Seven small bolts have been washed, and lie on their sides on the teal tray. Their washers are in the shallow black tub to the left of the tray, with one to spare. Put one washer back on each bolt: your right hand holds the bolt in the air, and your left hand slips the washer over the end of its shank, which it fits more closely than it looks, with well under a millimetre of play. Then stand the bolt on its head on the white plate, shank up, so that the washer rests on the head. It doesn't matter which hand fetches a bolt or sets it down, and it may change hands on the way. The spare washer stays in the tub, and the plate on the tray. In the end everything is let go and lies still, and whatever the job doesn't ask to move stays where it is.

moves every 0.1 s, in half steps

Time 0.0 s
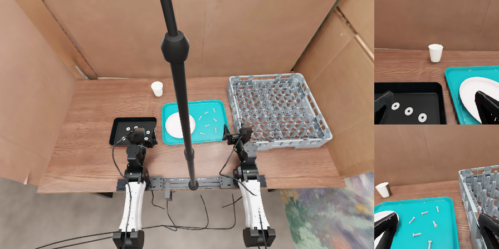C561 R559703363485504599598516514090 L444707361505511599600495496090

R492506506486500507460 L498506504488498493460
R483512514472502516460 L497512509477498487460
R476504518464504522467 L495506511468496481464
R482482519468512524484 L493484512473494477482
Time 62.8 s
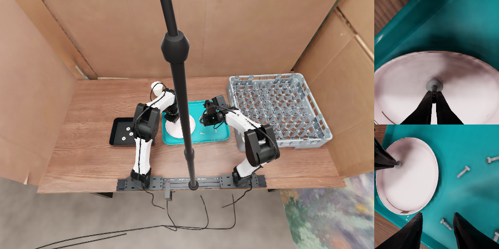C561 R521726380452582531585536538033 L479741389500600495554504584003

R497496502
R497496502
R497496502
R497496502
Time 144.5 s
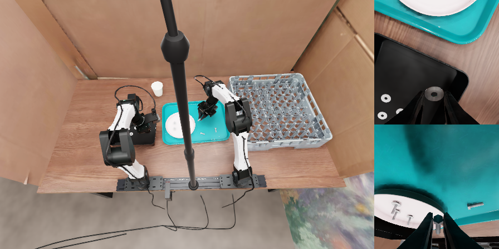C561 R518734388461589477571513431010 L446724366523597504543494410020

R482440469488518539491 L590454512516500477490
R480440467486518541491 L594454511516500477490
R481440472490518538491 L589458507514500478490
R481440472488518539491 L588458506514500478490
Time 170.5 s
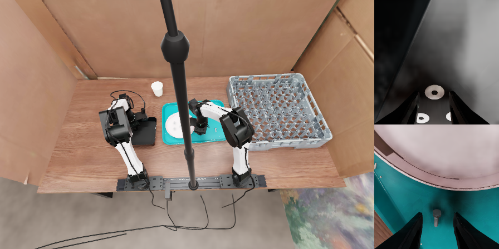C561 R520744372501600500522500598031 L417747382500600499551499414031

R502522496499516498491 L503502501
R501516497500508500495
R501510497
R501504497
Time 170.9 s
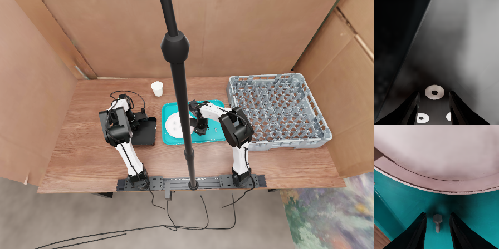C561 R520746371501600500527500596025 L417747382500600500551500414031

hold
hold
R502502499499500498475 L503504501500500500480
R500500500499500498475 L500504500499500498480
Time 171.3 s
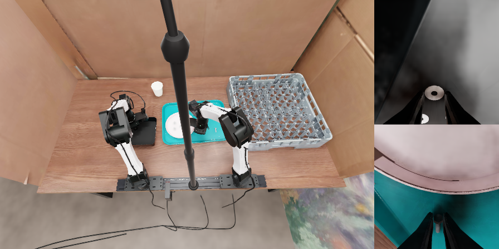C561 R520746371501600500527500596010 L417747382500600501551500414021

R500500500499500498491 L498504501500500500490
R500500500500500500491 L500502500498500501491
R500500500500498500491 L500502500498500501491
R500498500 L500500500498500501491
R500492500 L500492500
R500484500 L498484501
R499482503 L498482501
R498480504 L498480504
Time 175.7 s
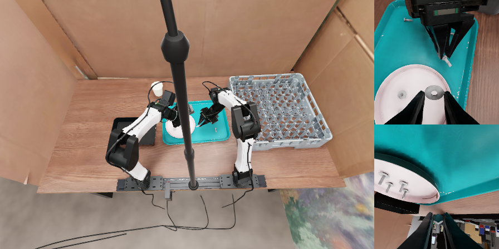C561 R516728375442577472561518423010 L500711375561577520533499406020

R489466527486516526491 L534508497
R492470527488514525491 L526514499
R494472523493510519491 L513516501498496504490
R495476521497508514491 L509520503496496505490
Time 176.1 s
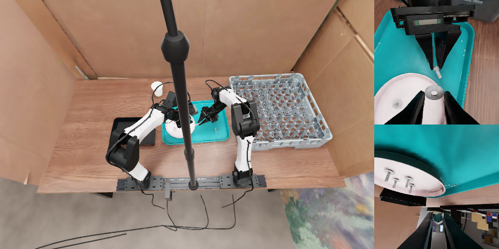C561 R515727377435570470555517418010 L505711374562576521533499406020

R496476519502504511491 L511522502497496507490
R498478518503504508491 L516522502497496507490
R500480517503504508491 L516524502497496507490
R500482517503504508491 L514526503497496507490
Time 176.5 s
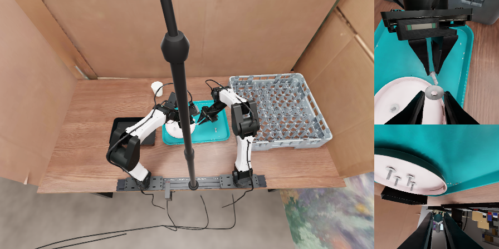C561 R515726377434569470555517418010 L508711374562575521533499406020

R501482516503504508491 L509526503496496508490
R501482516502504506491 L505522504496496508490
R501484516502504506491 L502518506498496508490
R501484516502504506491 L500514507500498507490
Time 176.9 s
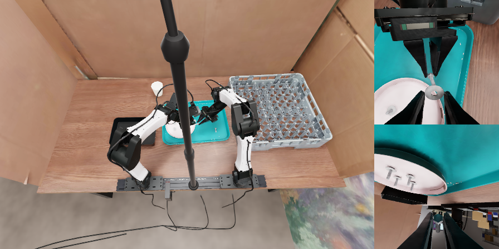C561 R514726377434569470555517418010 L508713373562576521534498406020

R501484516502504506491 L500514507500498507490
R501482516504504507491 L500514507500498507490
R501482516504504507491 L500514507499498506490
R500486514503504505491 L500514507499498506490
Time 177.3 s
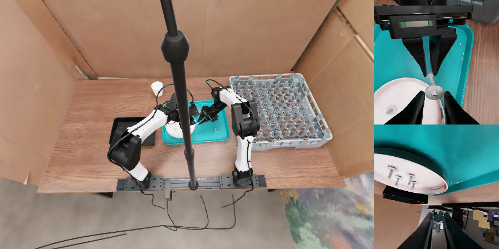C561 R515726377433568470554518418010 L508713373562576521534498406020

R500486514503502505491 L499514506499498506490
R500486514503502505491 L499514506499498506490
R500486514503502505491 L500514507499498506490
R502488511 L500514507499498506490
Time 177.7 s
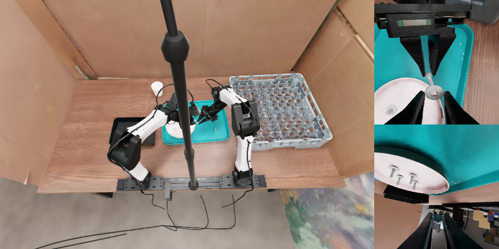C561 R514725378433568471554518418010 L508713373562576521534498406020

R502490511 L499514506499498506490
R502490511 L499514506499498506490
R502490511 L499514506499498506490
R501490509 L499514506499498506490
R501490509 L499514506499498506490
R501490509 L499512506499498506490
R500490507 L501506504
R500492507 L502500503
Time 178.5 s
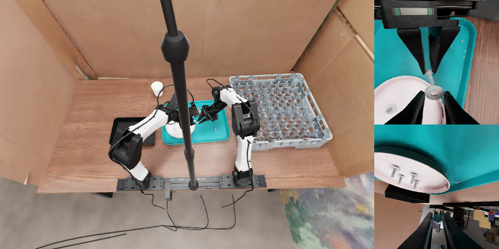C561 R515725378432568471554518418010 L508715374560577521535498406020

R500492507 L502498503
R500492507 L502498503
R500492507 L502498503
R500492507 L502496503
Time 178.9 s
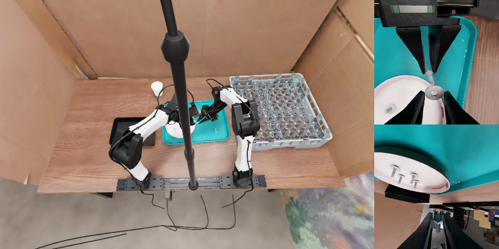C561 R514725378432568471553519418010 L508715374559578521535498406020

R500492507 L502494503
R502494506 L502494503
R501496504 L502494503
L502494503
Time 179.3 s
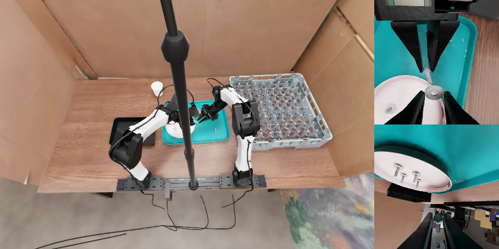C561 R515724379431567472553519417010 L508715374559578521535498406020

L502492503
L502492503
L504492502
R495494496508492509491 L501496502
R491488494513486515491 L500496500
R491488494513486515491 L500498500500500500490
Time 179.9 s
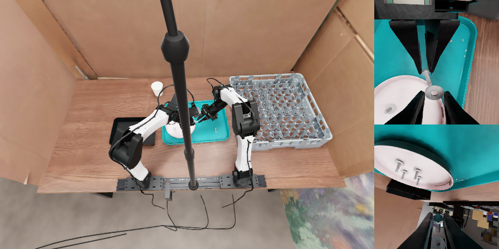C561 R514723379430565472555524420010 L508715374559578521535498406020

R491488494516484516491
R491486494519482518491
R491488494516484516491
R491488494519482518491
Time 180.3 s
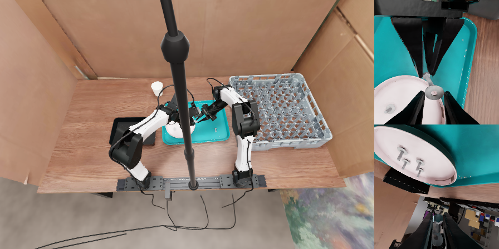C561 R513721378427562471558534426010 L508715374559578521535498406020

R492488496524480518491
R495490496529476519491
R495492496531474518491
R496496498523480513491
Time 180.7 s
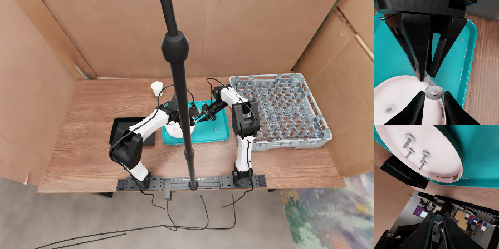C561 R512720377425559470562548438010 L508715374559578521535498406020

R497498499516488509491
R497498499509494506491
R499498498505496504491
hold
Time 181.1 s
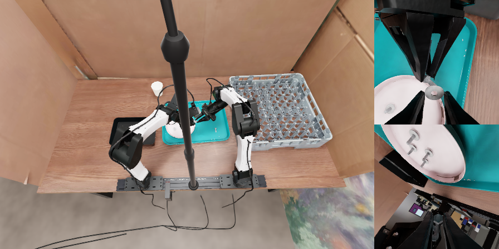C561 R512720377425559470563552442010 L508715373559578520535498406020

hold
hold
hold
hold
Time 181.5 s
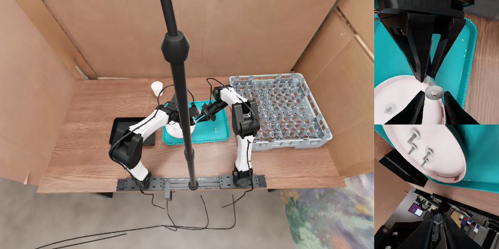C561 R512720377424558470563553443010 L508715374559578521535498406020

R497498499
R497496499499502503491
R497496499490510499491
R497496499479516495491
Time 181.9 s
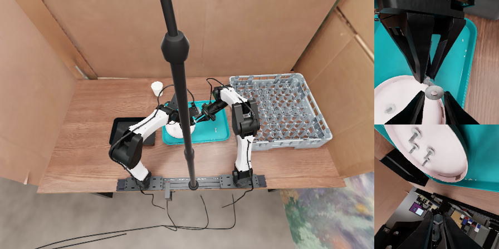C561 R511719377424557470562552442010 L508715374559578521535498406020

R499498498469524490491
R500498500465526487491
R499498498462528487491
R497498499462528487491
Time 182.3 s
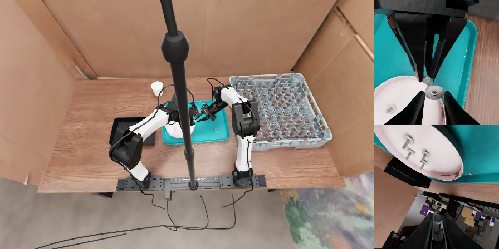C561 R512719377424557470558539428010 L508715374559578521535499406020

R497498499459530486491
R496498498459530486491
R497496495462528487491
R497496492463524489491 L504500495
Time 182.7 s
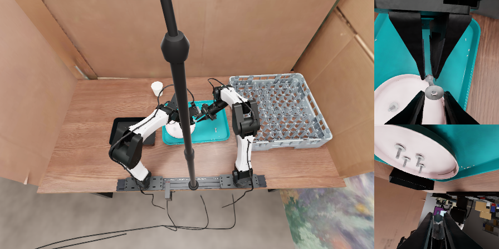C561 R512719377424557470550522416010 L508715374558579522536500407020

R498494489463522489491 L506498494
R498494487462522490491 L506498494
R497492488462524490491 L504500495
R496490486460524491491 L502500496
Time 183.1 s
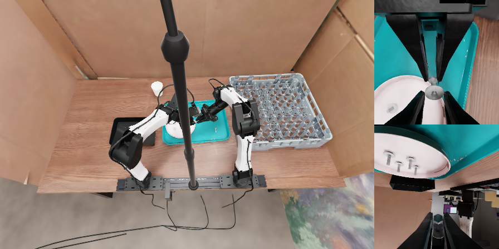C561 R512719376424556467542504409010 L508715374559578521535499406020

R495490489468518492491 L502500496
R496494493479512495491
R496496498488508496491
R496498498493504497491
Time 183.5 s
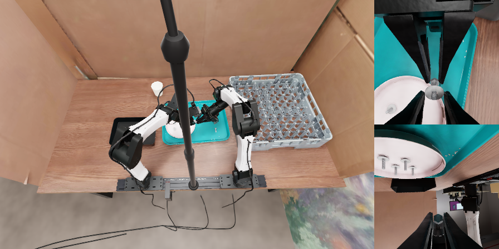C561 R512718375423555466537495407010 L508715374559578521535499406020

R496498498494504499491
R497498499
R496498498
R497498499
R497498499
R497498499
R497498499
R497498499
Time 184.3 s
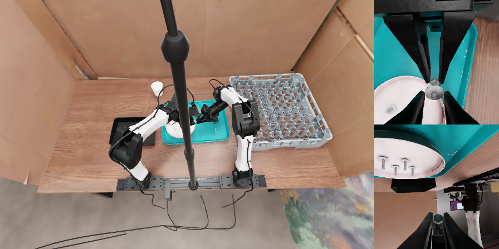C561 R512718375423555466537494407010 L508715374559578521535499406020

R497498499
R497498499
R497498499
R497498499
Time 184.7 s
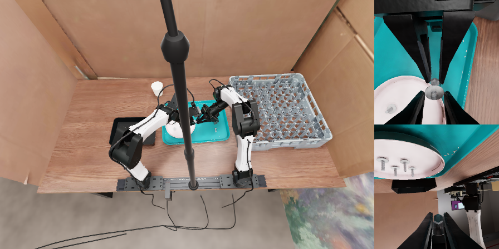C561 R512718375423554466536492407010 L508715374559578521535499406020

L502500499500500500514
L502500499500500500507
hold
L496500505
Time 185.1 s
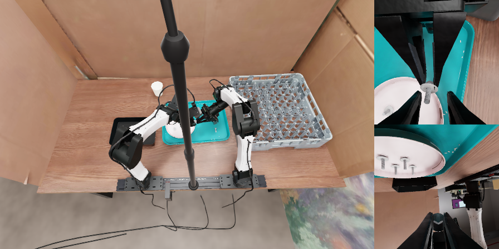C561 R511717375422553466535492407010 L509715373560578520534498406027

L493500507
L494500506
L494500506
L496502508
L496502508
L496502508
L496502508
L496502508503498501473
L496502508503498501473
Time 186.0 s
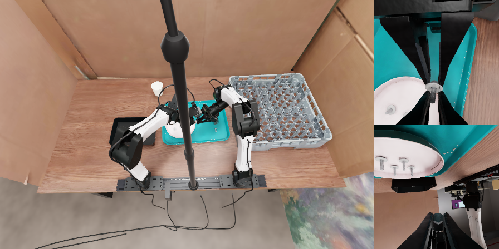C561 R512717374423554466536492407010 L509715374559578521535499406005

L498502501500500500493
hold
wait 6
R500500500499500498515
R500500500499500498515
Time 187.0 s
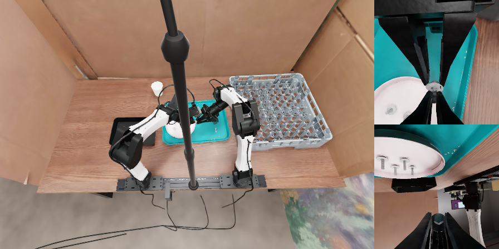C561 R512718375423554466536492407018 L509715374559578521535499406003

R500500500499500498511
L497502502
L497504502
R499496498 L497504502
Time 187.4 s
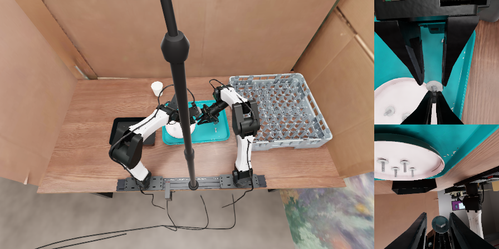C561 R512718375424555466535491407024 L509715373560577520534498406003

R519488507503498501510 L483500500491490511498
R540482516506498501510 L470498498480482523498
R553486522521490495505 L465500512480476531498
R558496529538480492500 L464504529485472532498
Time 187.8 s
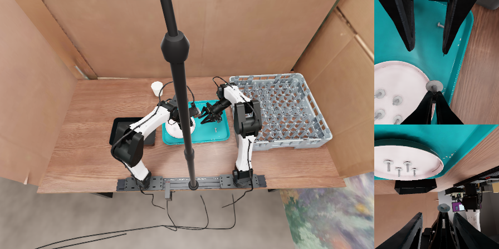C561 R517716376425558467536494407033 L505716370550586511540488409003

R548508518543472488500 L457520529487468535498
R539510512545468484500 L452526530487466538498
R536508510547466483500 L450526529489466541498
R534504508549464484500 L451524531489466541498
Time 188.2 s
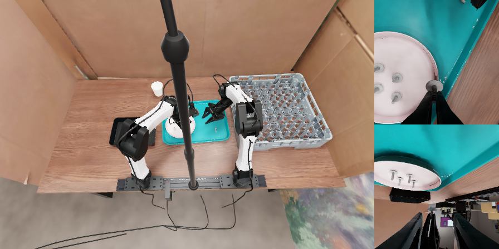C561 R523720378435569470548507413033 L498721370531595504554485417003

R532502505548462482500 L448526530492464542498
R532506500544460480500 L448530530493464543498
R531512496539460479500 L449542527496466544498
R527514494534462479500 L454548528500470539498
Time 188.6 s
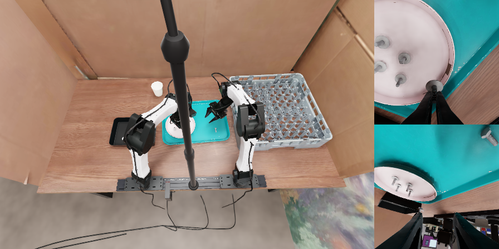C561 R528722380446581477562519424033 L492728371512599498569490428003

R518510490528466484500 L462540523502476532498
R515506490523468484500 L473534521506484523498
R513504491520470487500 L481530518508490516498
R512502492518472488500 L485532513506494513498
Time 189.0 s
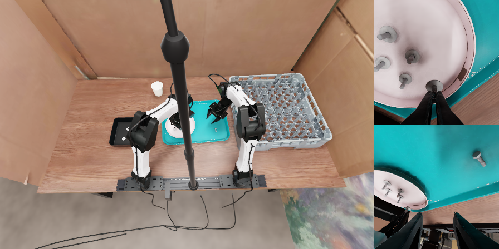C561 R531724380456587479572521434033 L490733373504600498575495434003

R509500492518476490500 L484536506503496512498
R506498491514478493500 L485534503502498511498
R506498491513476491500 L485530503502500511498
R507500493515474490500 L485526503502500511498
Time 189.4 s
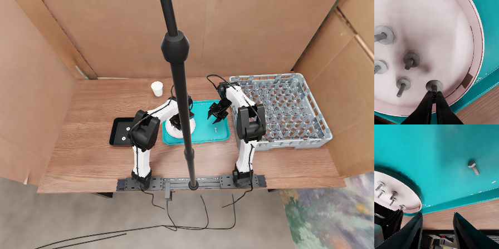C561 R533725380461590482578522442033 L489737373504600498575496434003

R507502493517472489500 L485528503502500511498
R510500493517472489500 L485530503502500511498
R507498493513476491500 L485524503502500511498
R504496492508482494500 L485518503502500511498
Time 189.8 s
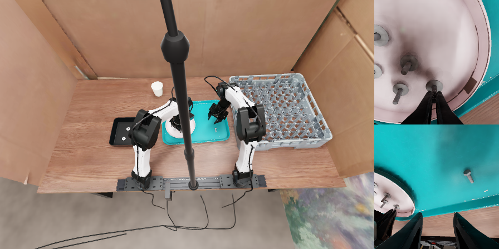C561 R534726380467593484584521450033 L489739373503600497575496434003

R502494492505488497500 L486512504504500509498
R499494491504490499500 L486512504504500509498
R496492491504490499500 L486510504504500509498
R496492491504490499500 L486510504504500509498
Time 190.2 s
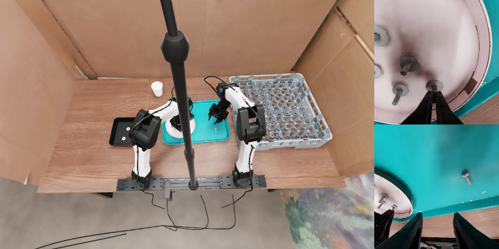C561 R535727380468594484585520451033 L489740373503600497575496434003

R496492493504490499500 L486510504504500509498
R496492493504490499500 L486510504504500509498
R496492493503492501500 L486510504504500509498
R496492493503492501500 L486510504504500509498
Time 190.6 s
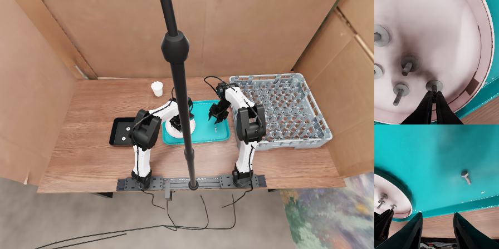C561 R535727380469594484585520451033 L489740373502600498575497434003

R496492493503492501500 L488508503503500508498
R496492493503492501500 L493506500502500506498
R494492492503492501500 L496504501
R496492493503492501500
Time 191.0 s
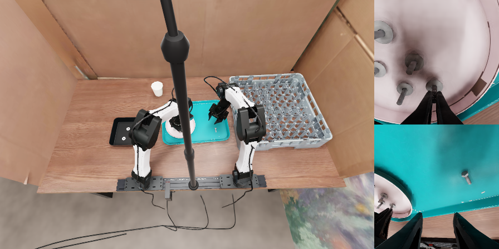C561 R535727379469594484585520452033 L487741374500600499575499434003

R496492493503492501500
R496494493503492501500
R496494493503494501500
R497494492503494501500
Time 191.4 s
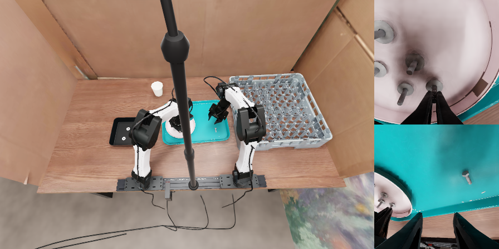C561 R535726379469594484586521452033 L487741374499600499575500434003

R498494494503494501500
R497494495
R497494495
R497494495
R497494495
R497494495
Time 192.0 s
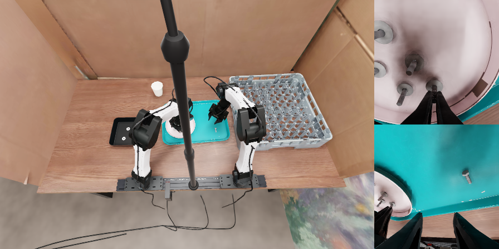C561 R534726379469594485586521453033 L487741374499600499575500434003

R498496497
hold
hold
hold
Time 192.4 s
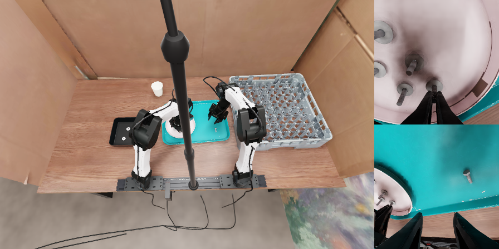C561 R534726379469594485587522455033 L487741374499600499575500434003

hold
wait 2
L502498499500500500520
L502498499500500500520
R509506499506488491500 L500478500500500500513
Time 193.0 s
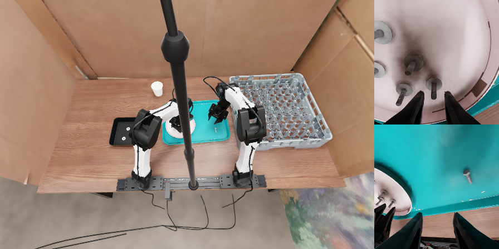C561 R534726379469594485587521456033 L488741373499600499575500434021

R516512499513476484500 L500460500
R523516502519466478500 L495432503502500499510
R527514508524462474500 L495406518507500496510
R530514509523460473500 L470412523512504492505
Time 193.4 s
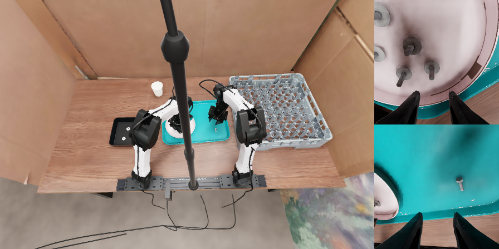C561 R536728378481597489595516472033 L486736371496600493575499434031

R530514509520462472500 L446424524515508490500
R526510507514470478500 L439440520512508492500
R526510507513470479500 L425460507507512496500
R526510509513470477500 L418476500503516498500
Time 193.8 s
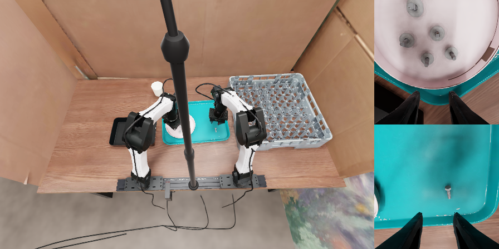C561 R540731378493600494599506490033 L476730373498600497574499433031

R523508509513472479500 L423478501505514497500
R516510506509480484500 L422476502507516496500
R512510507506488491500 L420476503508518497500
R507510507504494495500 L426476504508516497500
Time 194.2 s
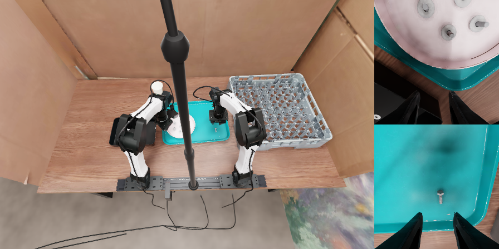C561 R542732379500600497600500500033 L464731372498600495571498430031

R503510505 L422476506508518497500
R502512503502496499500 L418478507508518497500
R502514503 L424478505509518496500
R502514503 L423478504509518496500
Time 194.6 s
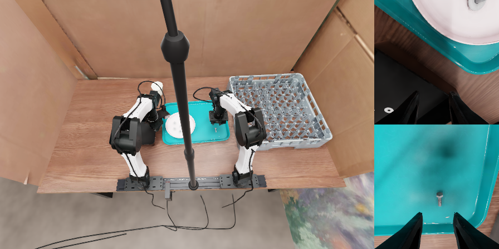C561 R542734379500600498600500502033 L451731372499600495567497426031

R502516503502498499500 L418478504508520497500
R501516502 L424478505508518497500
R503516501499498498500 L423480504508518497500
R501516502 L419480501509520499500
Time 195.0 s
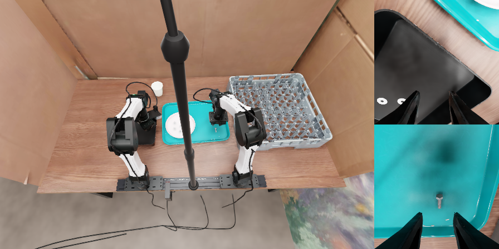C561 R542735378500600498600500503033 L439731373499600495563496423031

R502516503499496498500 L423480501509518499500
R501520502 L421482500507518500500
R501522502 L419482501507520500500
R503522501499498498500 L423482504507518500500
